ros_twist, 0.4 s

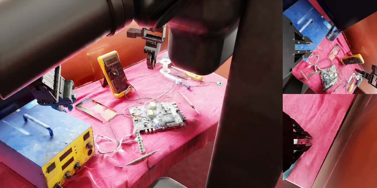R 452 -434 14, 7 -2 -100, 25 -97 4, 16. L 318 169 200, 32 -39 -86, -76 -65 1, 19. Camera -231 518 677, 50 -64 -58, -79 -62 0

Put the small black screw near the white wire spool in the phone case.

right_twist: {linear: {x: 0.002, y: -0.001, z: 0.007}, angular: {x: 0.00, y: 0.00, z: 0.00}}
right_gripper: {position: 0.014}
left_twist: {linear: {x: 0.000, y: 0.000, z: 0.000}, angular: {x: 0.00, y: 0.00, z: 0.00}}
left_gripper: {position: 0.020}
